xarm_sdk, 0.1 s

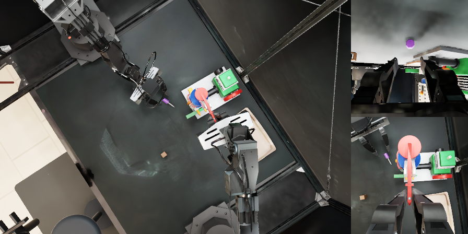R 200 -70 276, 5 35 -94, 99 -12 1, 6. L 109 88 45, 30 -77 -57, 93 38 -1, 37. Camera 92 -31 1059, 2 3 -100, 84 -55 0
right.set_servo_cartesian([200.2, -69.8, 275.8, 179.3, -20.5, 83.3])
right.set_gripper_position(70)
left.set_servo_cartesian([108.5, 88.3, 45.1, -178.6, 55.4, 113.4])
left.set_gripper_position(470)

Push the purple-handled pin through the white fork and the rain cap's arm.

right.set_servo_cartesian([200.5, -70.0, 275.7, 179.3, -20.5, 83.3])
right.set_gripper_position(0)
left.set_servo_cartesian([108.6, 92.1, 46.3, -179.1, 55.5, 113.0])
left.set_gripper_position(466)
